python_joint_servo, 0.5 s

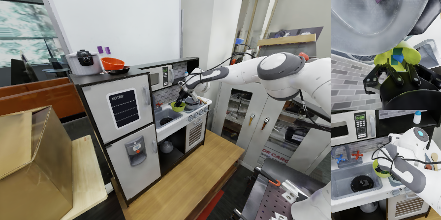R joints -46 68 47 -66 -20 136 -56, 821 -165 29, 40 35 -85, -63 78 3, 48. Camera 204 456 479, 67 -56 -48, -66 -75 -5
arm.servo_j([-0.800, 1.193, 0.829, -1.150, -0.344, 2.381, -0.974])
arm.gripper.move(0.048)

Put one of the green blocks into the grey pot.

arm.servo_j([-0.791, 1.192, 0.815, -1.149, -0.345, 2.406, -0.972])
